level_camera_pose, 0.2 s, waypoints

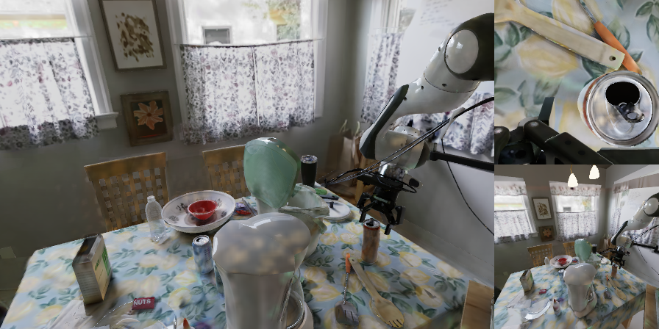R 388 570 793, -33 91 -24, -56 2 83, 88. Camera 701, -2 37 93, 100 6 0
R597643448467591476444502583088

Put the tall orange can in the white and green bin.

R596643450465591477444500583088
